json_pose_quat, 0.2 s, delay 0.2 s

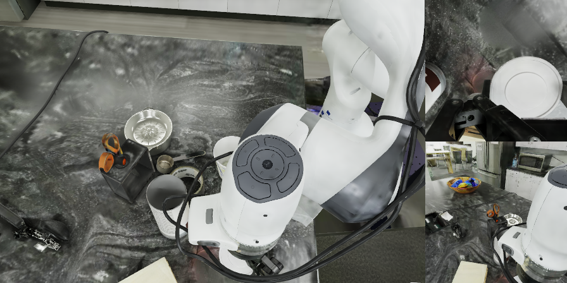R 363 423 105, 0 -1 -100, -63 78 -1, 78. Camera 426 573 722, -4 -55 -83, -100 7 0
{"arm": {"position": [0.363, 0.423, 0.105], "rotation": [0.001, 0.333, -0.943, 0.006], "gripper": 0.078}}

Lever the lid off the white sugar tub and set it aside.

{"arm": {"position": [0.351, 0.424, 0.041], "rotation": [0.003, 0.346, -0.938, -0.003], "gripper": 0.038}}
